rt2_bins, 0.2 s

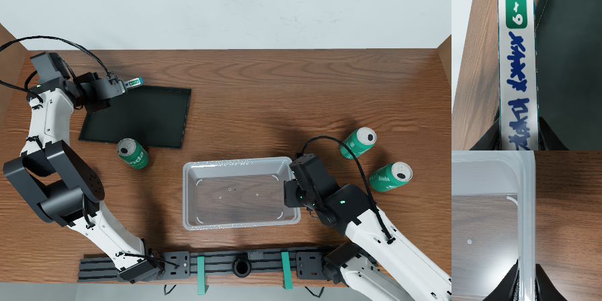R 202 -143 97, 35 12 -93, 6 -99 -11, 12. L 502 404 139, 61 -18 -77, -78 -29 -55, 23. Camera 49 34 808, 35 1 -94, 0 -100 -2

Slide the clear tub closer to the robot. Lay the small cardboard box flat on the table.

0 128 128 128 127 128 128 148 153 93 127 133 113 113 208
